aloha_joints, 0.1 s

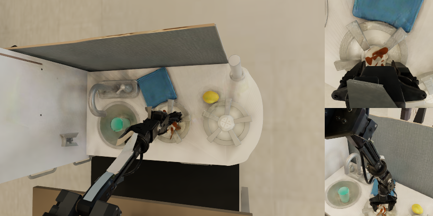R joints -7 43 19 2 27 -46, 319 -43 36, 1 0 -100, 62 -79 1, 50. Camera 353 -246 732, 2 31 -95, 2 -95 -31
[-0.127, 0.745, 0.340, 0.034, 0.475, -0.808, 0.90]

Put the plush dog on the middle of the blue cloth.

[-0.127, 0.742, 0.346, 0.024, 0.477, -0.799, 0.81]
